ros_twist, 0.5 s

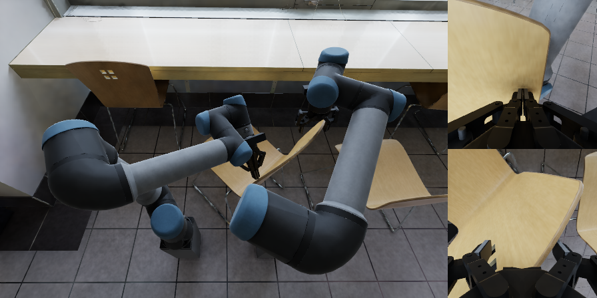R 301 -312 76, -16 -13 -98, 1 -99 13, 85. L 153 -85 -11, -68 -31 -67, -42 91 0, 1. Camera -192 48 684, 55 -1 -83, 0 -100 1

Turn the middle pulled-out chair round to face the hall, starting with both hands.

right_twist: {linear: {x: 0.036, y: -0.009, z: 0.002}, angular: {x: 0.03, y: -0.02, z: 0.13}}
right_gripper: {position: 0.085}
left_twist: {linear: {x: 0.008, y: -0.031, z: 0.009}, angular: {x: 0.00, y: -0.01, z: 0.04}}
left_gripper: {position: 0.000}
